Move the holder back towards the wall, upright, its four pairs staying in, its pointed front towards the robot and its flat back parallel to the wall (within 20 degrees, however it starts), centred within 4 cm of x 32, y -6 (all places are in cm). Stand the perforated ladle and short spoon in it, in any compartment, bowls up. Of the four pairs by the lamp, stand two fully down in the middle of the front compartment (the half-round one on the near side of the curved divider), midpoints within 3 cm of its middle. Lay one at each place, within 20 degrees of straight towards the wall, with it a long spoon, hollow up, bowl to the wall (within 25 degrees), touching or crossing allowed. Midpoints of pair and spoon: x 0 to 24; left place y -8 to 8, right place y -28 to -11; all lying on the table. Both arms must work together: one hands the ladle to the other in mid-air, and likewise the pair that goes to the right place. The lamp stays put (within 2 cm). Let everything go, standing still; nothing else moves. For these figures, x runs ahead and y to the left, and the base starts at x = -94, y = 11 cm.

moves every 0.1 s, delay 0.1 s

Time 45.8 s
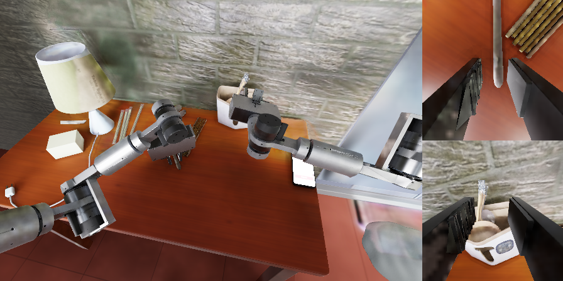C548 R527600393514530594590536475038e586584303 L463649359491597524593500537029e417609307 E506548

R457473457479507524500e454481499
R458477454480504519500e459481497
R465482459484501514500e469485496
R478489473490499508500e482491497
R491495490496499503500e494497499
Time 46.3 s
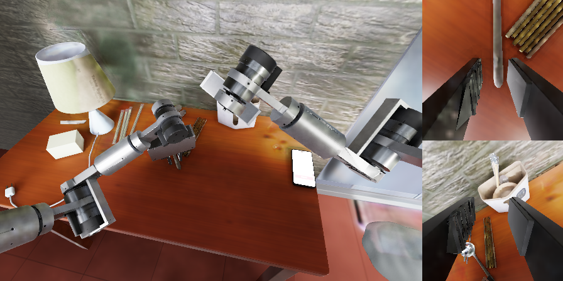C548 R511591374507558581576550458038e570578302 L463649359491597524593500537029e417609307 E506548

R498499499
hold
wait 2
L500507504e500500500
L499521511500498500500e498501499
L498523512e498501499
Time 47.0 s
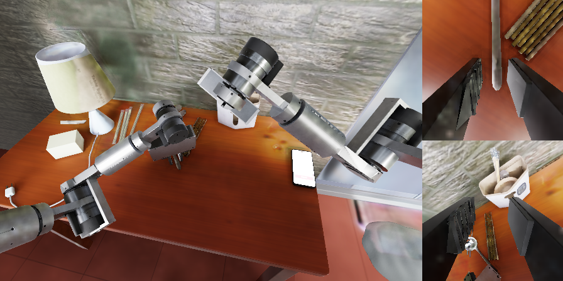C548 R510591374507558581576550458038e568577302 L463653361491597524593499538029e417609307 E506548

L498511505e499500500
hold
hold
hold
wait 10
L499501500500499500471
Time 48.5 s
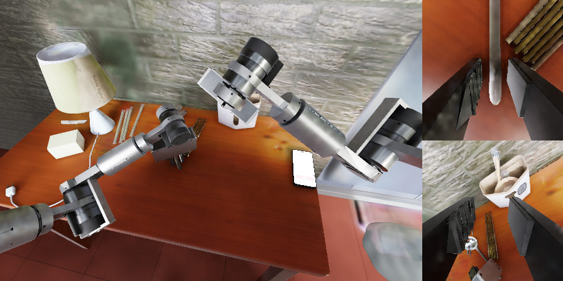C548 R510591374507558581576550458038e568577302 L463655363491597524592499538021e417609307 E506548

L499501500500499500471
L496503500500499501488
L499501500500500500488
L500501500500500500488
hold
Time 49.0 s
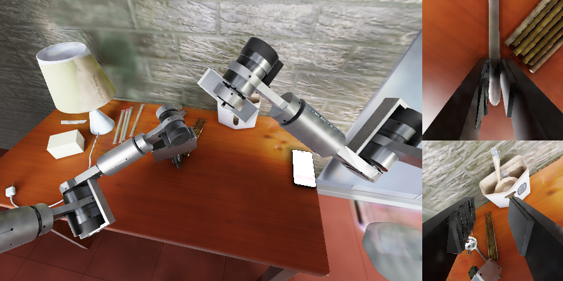C548 R510591374507558581576550458038e568577302 L463655363490596524592500539013e417609307 E506548

hold
L499495500
L499489500
L500487499
L501486500
L501491501e498494508
L501497501e496496506
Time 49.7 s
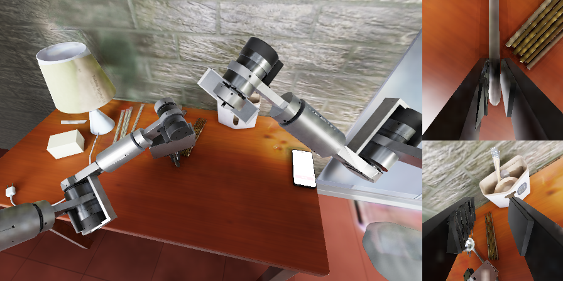C548 R510591374507558581576550458038e568577302 L462650362490597523592500539013e417607309 E506548

L499499500
hold
hold
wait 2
L502498505503503501490e500500501
L506489517511512504490e499499501
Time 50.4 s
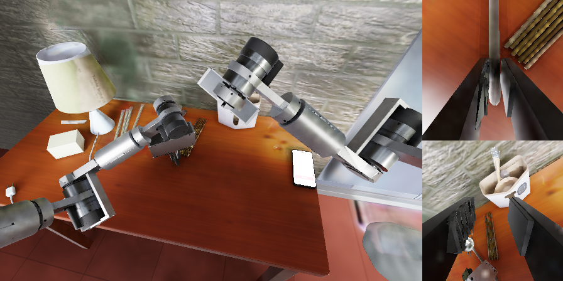C548 R510591374507558581576550458038e568577302 L463649363490596526592500538013e416606310 E506548

L513475528520522508490e497499502
L524463532528530512490e496498502
L536453527532537516490e495499502
L545448513533539519490e495499501
L550450498532537520490e495499501
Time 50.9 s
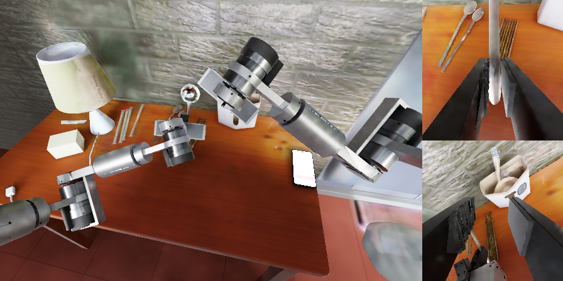C548 R510591374507558581576550458038e568577302 L482624377505561579594524476013e414606311 E506548

L549457485528533518490e496500501
L540468480522525514490e497500500
L524483485513514508490e499500500
L508495494504505503490e500500500
hold
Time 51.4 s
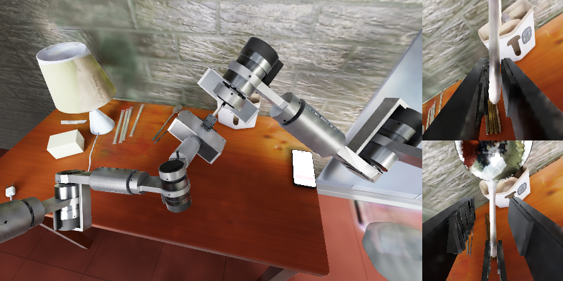C548 R510591374507558581576550458038e569577302 L496612370523540589576549458013e413606311 E506548

hold
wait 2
R501507508e501502500
R501519523e503504500
R502521524500500499500e503504500
R503511511e501502500
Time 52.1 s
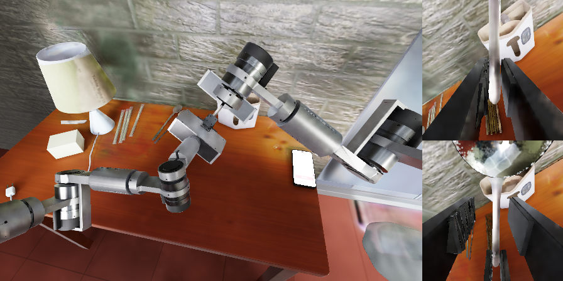C548 R510597380507558581576549458038e569578302 L496612370523540589576549458013e413606311 E506548

R501503502
hold
hold
hold
R500500500500500500493
R500500500500500500493
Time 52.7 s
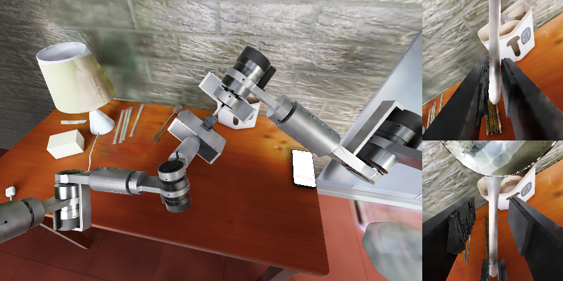C548 R510597381507558581577549458032e569578302 L496612370523540589576549458013e413606311 E506548

R500501500500500500485
R500501500500500500485
R501500500500500500487
R500500500500500500488
R500501500500500500490
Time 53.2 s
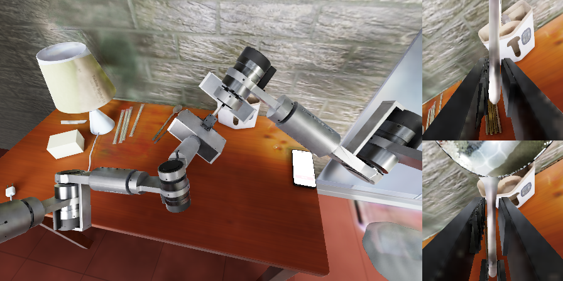C548 R511597381507558581576549458015e569578302 L496612370523540589577549458013e413606311 E506548

R500501500500500500494
R500500500500500500494
R500500500500500500494
hold
hold
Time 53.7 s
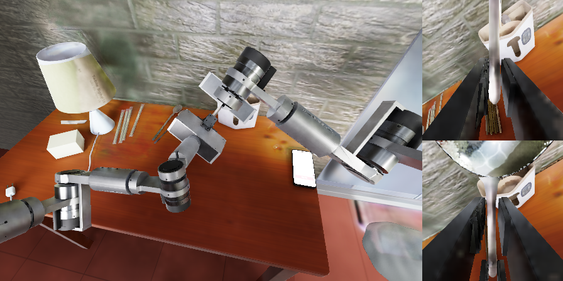C548 R511597381507558581576549458015e569579302 L496612371523540589577549458013e413606311 E506548

hold
L500501500500500500514
L500501500500500500509
hold
hold
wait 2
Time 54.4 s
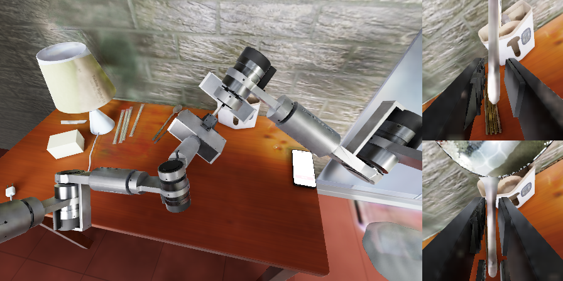C548 R511597381507558581576549458015e569579302 L496612370523540589577549458022e413606311 E506548

hold
L499496496
L498491493
L498490492
L497490491
L498493494
L500498498
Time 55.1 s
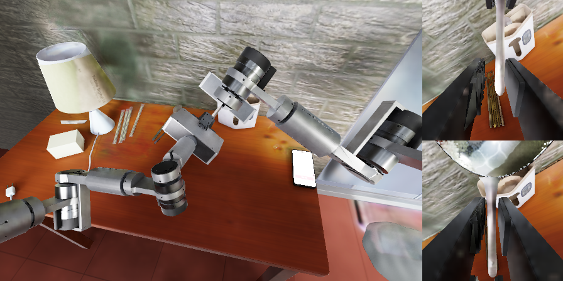C548 R511597381507558581576549458015e569578302 L494607367523540589577549458022e413605311 E506548

hold
hold
hold
R506498510503499496490e505499503
R520489535511495487490e518496509
R537478560518491477490e533492515
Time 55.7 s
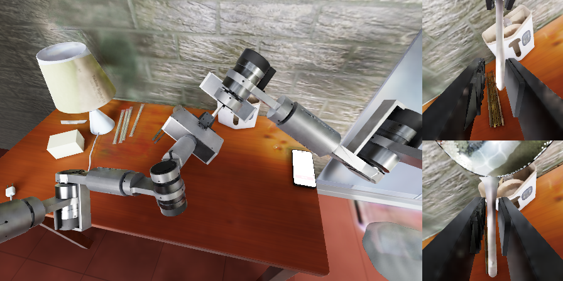C548 R516594392509547588586542469014e576577305 L494607367523540589577549458022e413605311 E506548

R550471570521489469490e543488517
R553469566521490466490e545486515
R547474552516493470490e538487511
R531484530509496481490e525491506
R513494511503498493490e511497502
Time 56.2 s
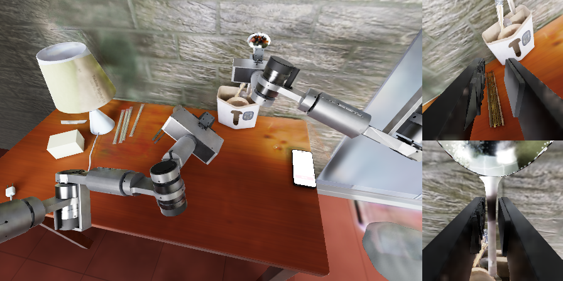C548 R538581418511516598599501489014e591572310 L494607367523540589577549458022e413605311 E506548

R503500502
hold
hold
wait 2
R500523501500501500490e495511496
R500572499501502501490e487533486
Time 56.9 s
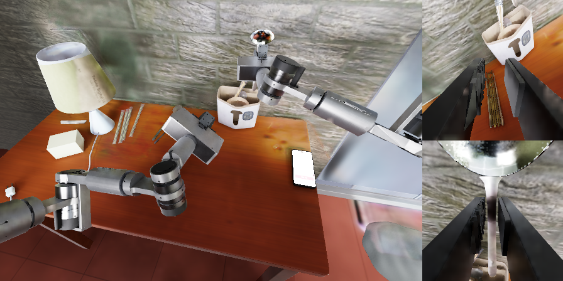C548 R539583419511515598599501489014e592575309 L494607367523540589577549458022e413605311 E506548

R499608491500500500490e483547477
R497592485498498498490e487538479
R498540491e494517490
R499506498
hold
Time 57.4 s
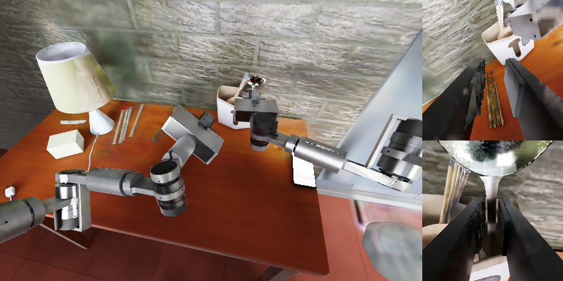C548 R538617415510515598599500490014e587588302 L494607367523540589577549458022e413605311 E506548

hold
hold
hold
R500501500500501500514
R500501500500501500514
hold
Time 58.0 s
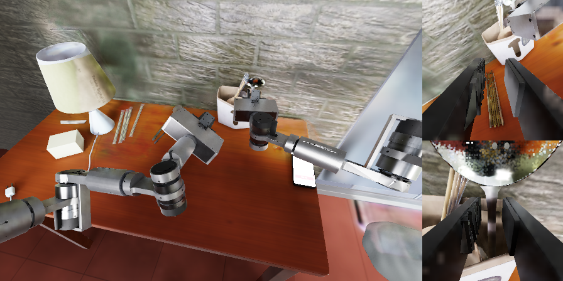C548 R538617415510515598599500489028e587588302 L494607367523540589577549458022e413605311 E506548

hold
hold
hold
hold
hold
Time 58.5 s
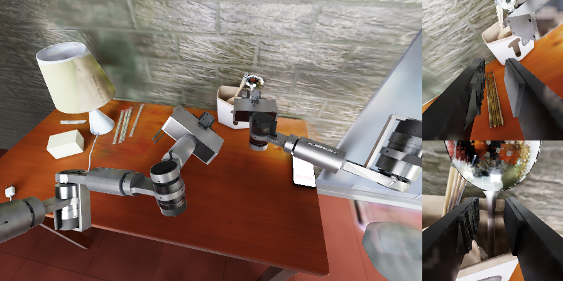C548 R538617415511515598599500489028e588589302 L494607367523540589577549458022e413605311 E506548

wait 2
R499500495e504502500
R496498482e508506498
R494498468501499500500e513510496
R494500457e516513494
R497502454e515513493
R498503458499500500500e512511494
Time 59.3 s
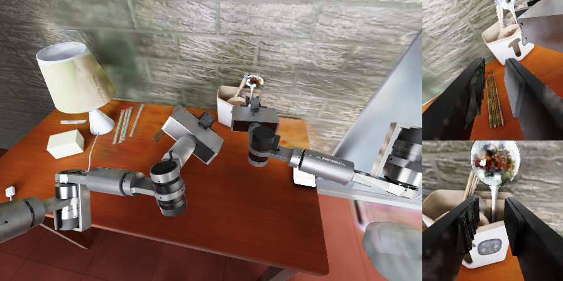C548 R535616397510514598599501490028e592592300 L494607367523540589577549458022e413605311 E506548

R499502473e507507496
R499501490e503503498
R500501498
hold
hold
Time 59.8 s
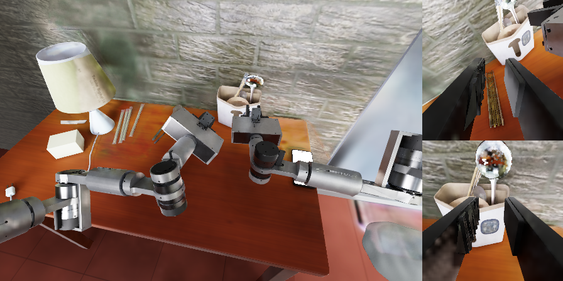C548 R534616390510515598599501490028e595594298 L494607367523540589577549458022e409606311 E506548

hold
L494506504498499500500e495501500
L475524516493495498500e481505498
L450544527486490496500e463510494
L423558534482485494500e447511490
L403563534481481491500e435509484
L387562529481477489500e428504479
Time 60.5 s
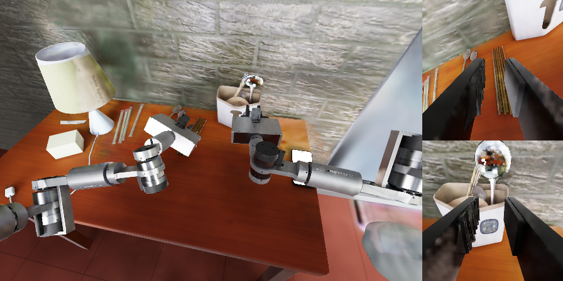C548 R534616390510515598599501490028e595594299 L464631381511560579589530465022e391608306 E506548

L379553522483475488500e427497475
L380538515487476488500e430490472
L389522510492478489500e438485472
L407509506495481491500e449482475
L429502503497486493500e463483481
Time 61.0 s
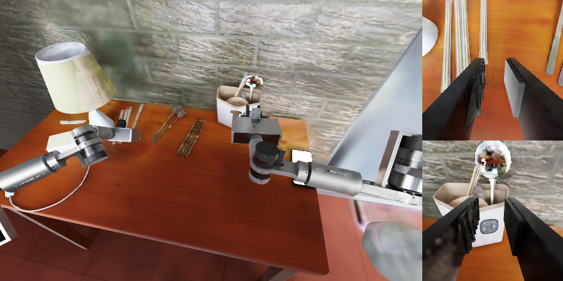C548 R534616390510515598599501490028e594594299 L402648390495576565600502504022e358605295 E506548

L459499501499492496500e478490488
L484499500e492496495
L497500500
hold
hold
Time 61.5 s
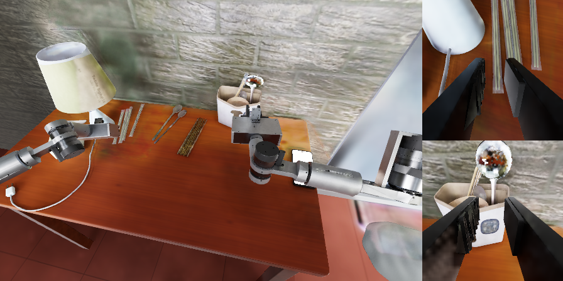C548 R534616390510515598599501490028e593594298 L394647391494576564600500509022e350601291 E506548

hold
R500500499498502503500e498500500
R500500497493507509500e490499500
R498502491486512517500e479498500
R491504482480515524500e471497498
R481507471475516527500e465496497
R471507460472514527500e463493496
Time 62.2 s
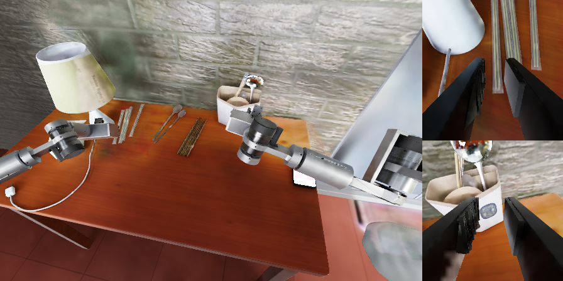C548 R532619382522550584589526462028e583593298 L394647391494576564600500509022e350601291 E506548

R463503453472510526500e465492495
R462499452474506522500e470492495
R468496459479503517500e476493495
R480495475487502510500e486496497
R492497492496500504500e494498499
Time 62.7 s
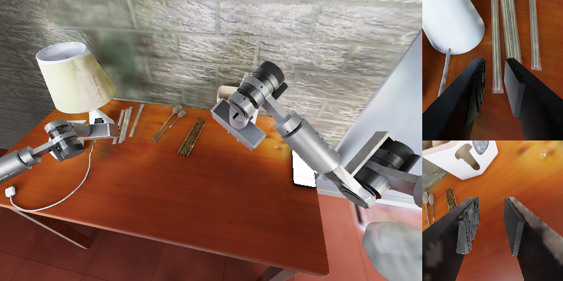C548 R515619360505585553571534439028e569590296 L394647391494576564600500509022e350601291 E506548

hold
hold
hold
hold
L499508502e501502499
L498521505e505506498
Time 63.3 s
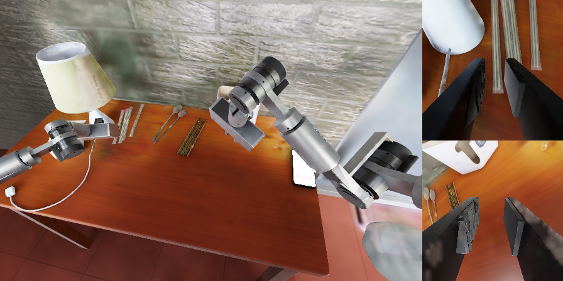C548 R515619360504585553571535439028e568589296 L394648392494576565600500509022e351602291 E506548

L498523505e506507498
L498512502e503503500
L499503500
hold
hold
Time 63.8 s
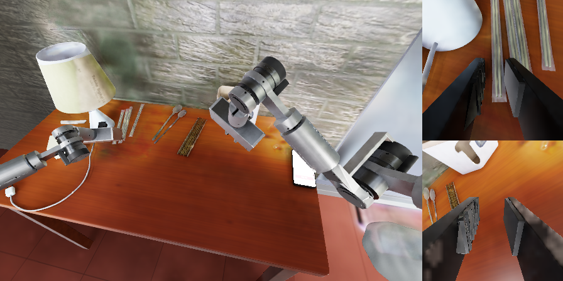C548 R515619360504585553571535439028e568589296 L394654393494576565600500509022e352603290 E506548

hold
L500500500500499500478
L500500500500499500478
L501501498499500500494
L500498499500500500494
L500500500500500500494
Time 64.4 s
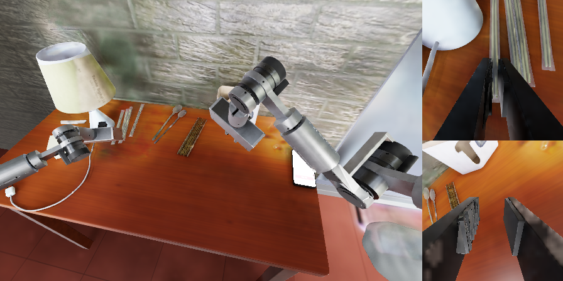C548 R515619360504585553571535439028e568589296 L394654393494576564600500510007e352603291 E506548

hold
hold
L500494500
L500488500
L501486500
L501486500
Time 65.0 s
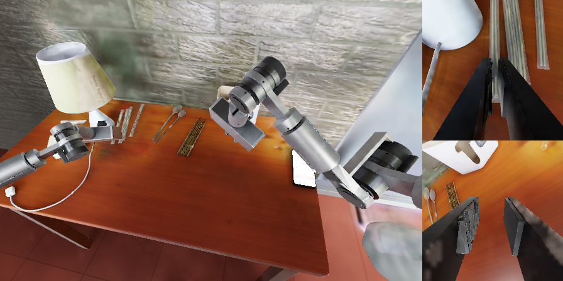C548 R515619360504585553571535439028e568589296 L394650392494577564599500510007e352602292 E506548

L500486501
L500486501
L500486500
L500488500
L500494501
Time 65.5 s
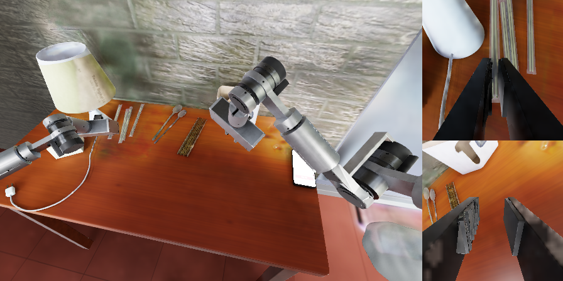C548 R515619360504585553571535439028e568589296 L394643392494577564599500510007e351600293 E506548

hold
hold
hold
L509503498500501500494e504502502
L533508493498505501494e514507508
L562511486497511502494e528512516
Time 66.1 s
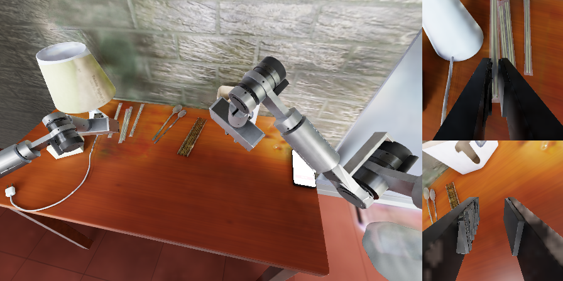C548 R515619360504585553571535439028e568589296 L399644391494577563600502507007e356601296 E506548

L591510479497516502494e542515522
L610505471498520504494e554513528
L621495463501524506494e563509530
L622484455504526507494e569504528
L616475450508526507494e572497525
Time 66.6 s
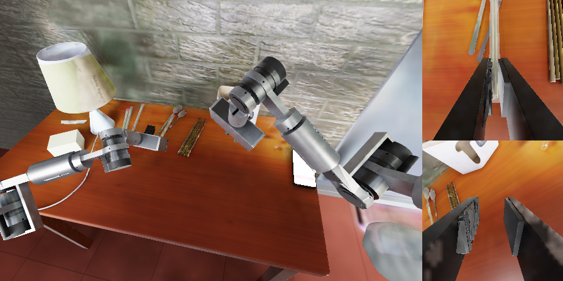C548 R515619360504585553571535439028e568589296 L457645372511579561594512469007e382605308 E506548

L603470448510525507494e569491520
L586468450512523507494e564487515
L567469456513519506494e554485510
L547477464510514505494e541487505
L526485480506508503494e525492503
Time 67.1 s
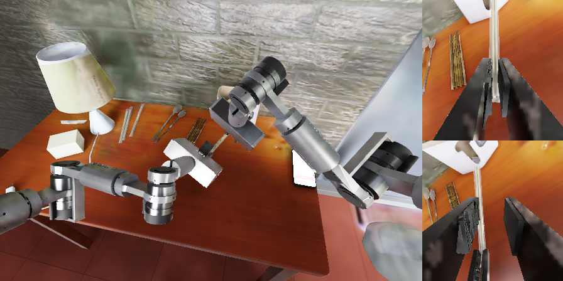C548 R515619360504585553571535439028e568589296 L499629346527567569573533440007e412601315 E506548

L510494493502503501494e509497501
L502499499
hold
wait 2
R501510503e502504498
R502529508500498499500e507511495
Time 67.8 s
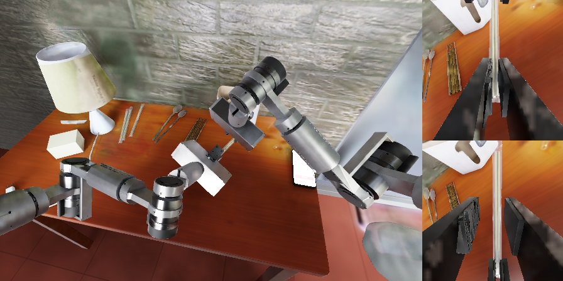C548 R514622361503584554572535440028e569591295 L501628345528566570572533439007e417600315 E506548

R503533508e509512495
R504517503e505506498
R502503500
hold
hold
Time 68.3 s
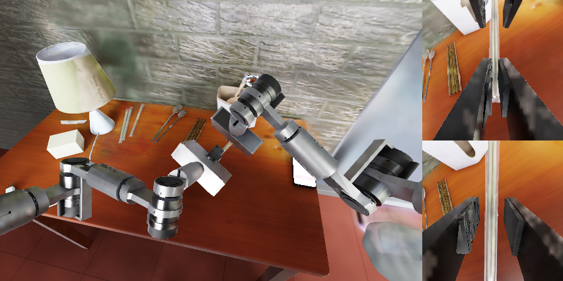C548 R515628362504585553573534441028e571593294 L501628345528566570572533439007e417600315 E506548

hold
R500500500500500500493
R500500500500500500493
R500500500500500500486
R500500500500500500486
R500500500500500500491
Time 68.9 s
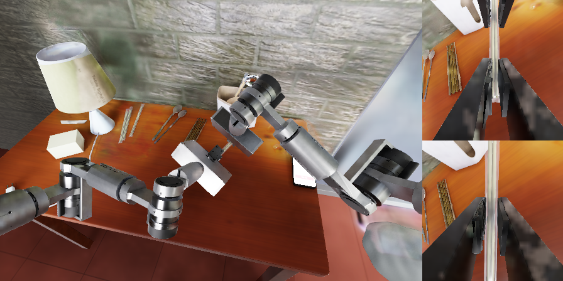C548 R515628362504585553573534441009e571593294 L501628345528566570572533439007e417600315 E506548

R500500500500500500493
R500501500500499500494
R500501500500499500495
R500500500500500500495
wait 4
L500500499500500500514
L500500500500500500511
hold
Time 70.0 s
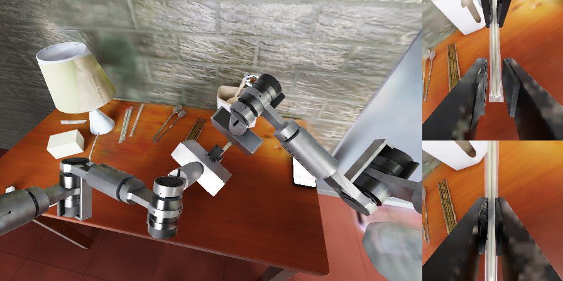C548 R515628363503585553573534441007e571593294 L501628345528566570572534440019e417600315 E506548

hold
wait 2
L500496496
L499491492
L499489492
L499489492
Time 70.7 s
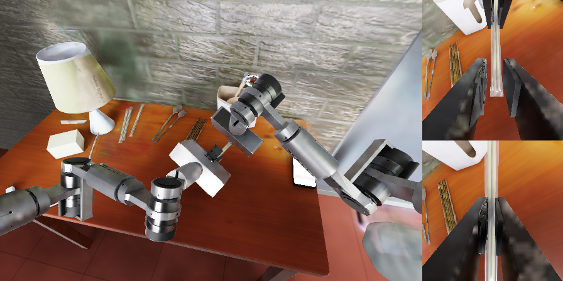C548 R515628363503585553573535441007e571593294 L500624343527566570572534440018e418600315 E506548

L500492494
L501497498
Le500504497
Le500504497
hold
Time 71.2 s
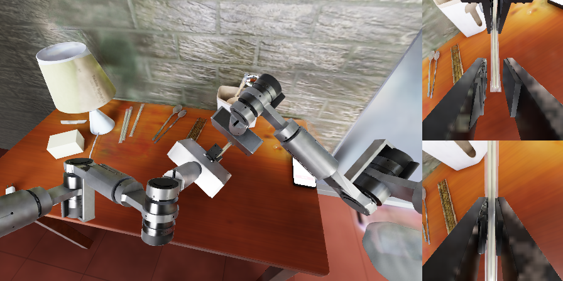C548 R515628363503585553573535441007e572593294 L500623341528566570572534439018e419600315 E506548

hold
hold
R504503500499498498494e504500502
R514510501497493495494e516500507
R526519502495487492494e532501511
R538527500494483490494e545500514
